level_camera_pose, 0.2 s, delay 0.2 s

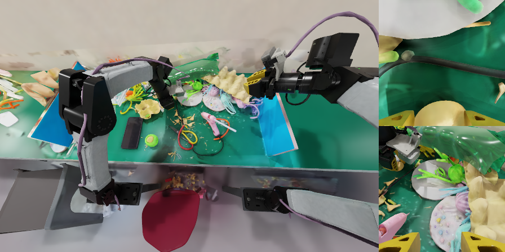R 205 325 316, -72 48 50, 58 1 82, 29. L -119 532 374, 14 99 3, 42 -3 -91, 33. Camera 550, -2 91 42, 100 2 0
R551581329428548550558501582029 L470633344514599503542497409033

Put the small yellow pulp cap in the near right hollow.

L470629345515599506542499409029
